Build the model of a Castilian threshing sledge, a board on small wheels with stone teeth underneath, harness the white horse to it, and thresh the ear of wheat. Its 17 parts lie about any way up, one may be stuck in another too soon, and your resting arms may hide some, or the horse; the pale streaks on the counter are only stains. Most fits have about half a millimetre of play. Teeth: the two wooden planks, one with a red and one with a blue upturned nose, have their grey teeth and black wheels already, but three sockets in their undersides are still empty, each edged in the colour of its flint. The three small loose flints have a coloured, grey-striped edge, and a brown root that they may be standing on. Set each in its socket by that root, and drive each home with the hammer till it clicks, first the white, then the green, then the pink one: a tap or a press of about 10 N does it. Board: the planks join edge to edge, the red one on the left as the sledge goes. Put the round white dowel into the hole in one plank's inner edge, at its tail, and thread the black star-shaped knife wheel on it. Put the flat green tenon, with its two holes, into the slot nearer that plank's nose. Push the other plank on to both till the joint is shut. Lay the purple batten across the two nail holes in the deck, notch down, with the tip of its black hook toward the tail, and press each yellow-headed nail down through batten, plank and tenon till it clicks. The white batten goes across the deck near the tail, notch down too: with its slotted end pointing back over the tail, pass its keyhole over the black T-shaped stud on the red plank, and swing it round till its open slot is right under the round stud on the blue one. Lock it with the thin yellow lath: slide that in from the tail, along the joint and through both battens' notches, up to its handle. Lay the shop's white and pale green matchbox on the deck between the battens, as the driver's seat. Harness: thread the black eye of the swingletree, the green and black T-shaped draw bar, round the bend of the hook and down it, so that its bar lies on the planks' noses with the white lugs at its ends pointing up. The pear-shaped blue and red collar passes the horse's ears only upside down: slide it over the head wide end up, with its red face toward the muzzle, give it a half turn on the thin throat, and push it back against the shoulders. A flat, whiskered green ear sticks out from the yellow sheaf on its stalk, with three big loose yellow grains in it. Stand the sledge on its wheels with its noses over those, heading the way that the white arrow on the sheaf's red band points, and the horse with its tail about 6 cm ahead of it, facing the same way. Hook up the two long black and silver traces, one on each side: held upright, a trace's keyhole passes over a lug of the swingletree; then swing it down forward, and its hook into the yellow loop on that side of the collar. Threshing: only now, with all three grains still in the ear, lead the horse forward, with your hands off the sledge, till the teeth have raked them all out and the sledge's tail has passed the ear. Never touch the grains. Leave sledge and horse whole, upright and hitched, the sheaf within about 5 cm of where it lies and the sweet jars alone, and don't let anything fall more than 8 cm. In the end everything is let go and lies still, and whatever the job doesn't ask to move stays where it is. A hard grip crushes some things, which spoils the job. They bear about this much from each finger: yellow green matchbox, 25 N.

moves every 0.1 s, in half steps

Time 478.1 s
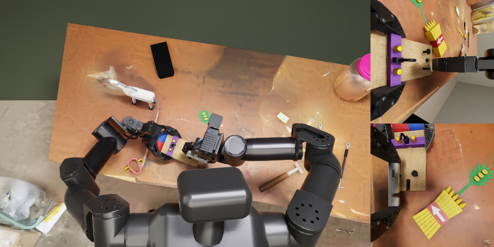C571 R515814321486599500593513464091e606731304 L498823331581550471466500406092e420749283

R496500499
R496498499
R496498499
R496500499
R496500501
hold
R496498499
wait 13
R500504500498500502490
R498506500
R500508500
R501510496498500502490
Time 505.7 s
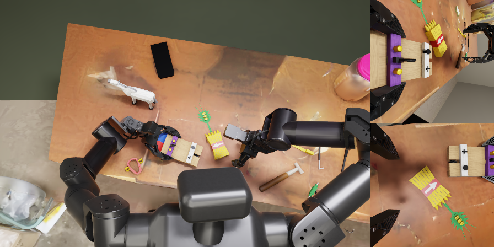C571 R557812327478597509537500593101e626691300 L498823331581551471466500406092e420749283

R526498500
R530500501
R531500499500502500500
R529498498
R528498500
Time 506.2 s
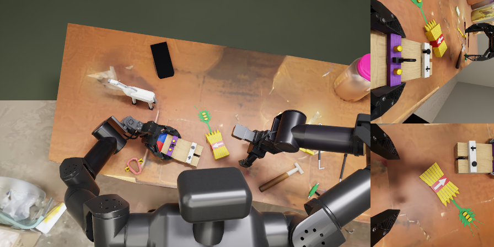C571 R564812327479597509538500593101e630691295 L498823331581551471466500406092e420749283

R522498501500502502500
R522498499e518504474
R524498500
R526498500
R528498500500502500500
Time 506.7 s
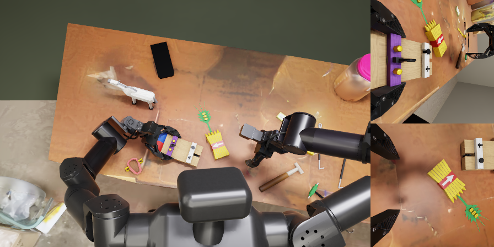C571 R571812327478597509538500592101e635691288 L498823331581551471466500406092e420749283

R528498500
R529500498
R522500499
R520498501
R524498502502502500500
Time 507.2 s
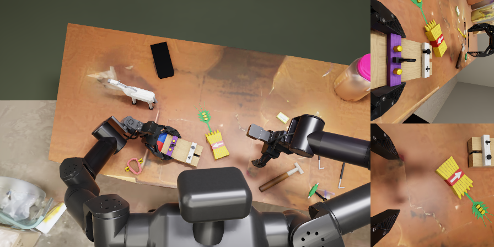C571 R578812327478597509539500592101e638691283 L498823331581551471466500406092e420749283

R528498502
R528498500
R526498502
R528498502500502502500
R522498501
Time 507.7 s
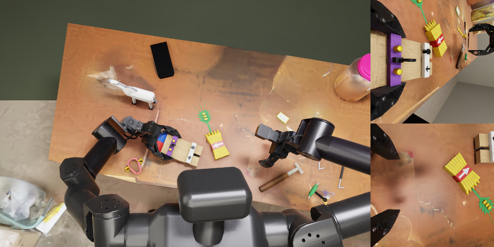C571 R585812327478597509540500592101e641692277 L498823331581551471466500406092e420749283

R524498504
R526498502
R528500502502504500500
R528500502
R528498502
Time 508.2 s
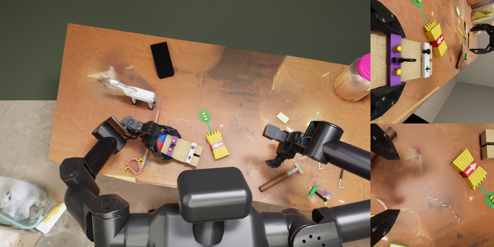C571 R592813327478597510541500591101e643694270 L498823331581551471466500406092e420749283

R528498502
R522498501
R522498501
R524498504500502502500
R528498504
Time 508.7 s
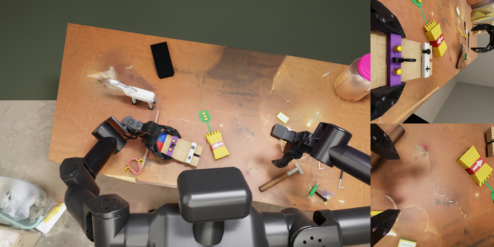C571 R599812327478597510542500591101e645696264 L498823331581551471466500406092e420749283

R528498502
R528500502
R528500502
R522498501
R522498501500504500500
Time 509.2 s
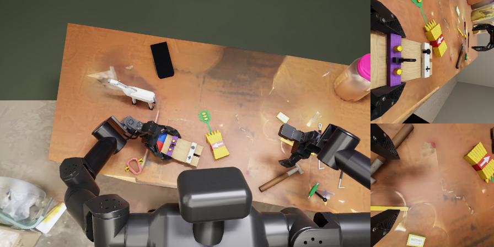C571 R606813327478597510542500591101e646698258 L498823331581551471466500406092e420749283

R524498504
R528498504
R528498504
R528498502
R528498504502502502500
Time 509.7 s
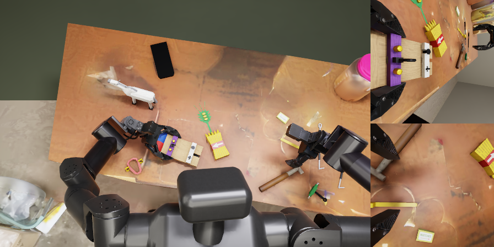C571 R613813327478597510543501590101e646700254 L498823331581551471466500406092e420749283

R522498503
R524498504
R526498502
R530500503
R528502500
